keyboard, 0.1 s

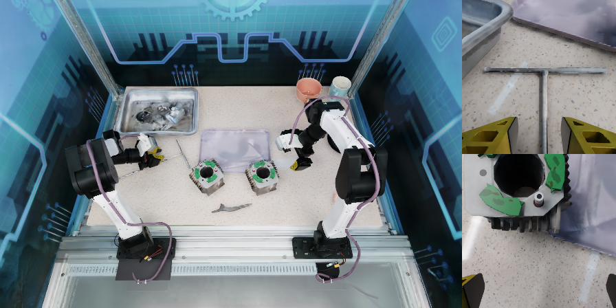R 202 828 474, -48 87 -11, -30 -5 95, 93. L -296 907 528, 77 52 37, 43 1 -90, 34. Camera 960, -1 86 50, 100 1 0

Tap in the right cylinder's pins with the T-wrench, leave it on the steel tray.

R> a2 f2 L> x1
